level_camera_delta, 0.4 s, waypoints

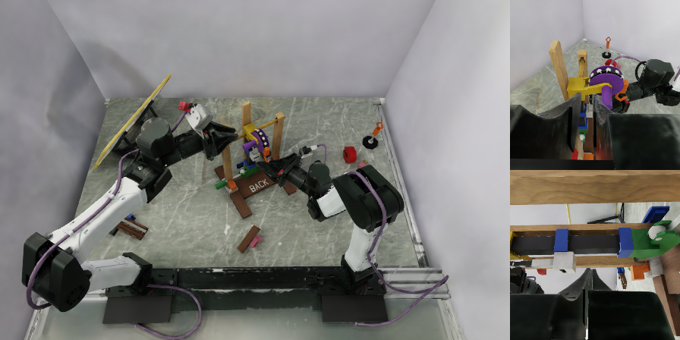R 33 817 511, -76 2 65, 1 100 -2, 0. L -51 628 486, 86 -2 52, 52 -1 -86, 15. Camera 963, 1 86 51, 100 -1 0

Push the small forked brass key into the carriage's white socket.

R549504500496510491500 L495516461516495516499
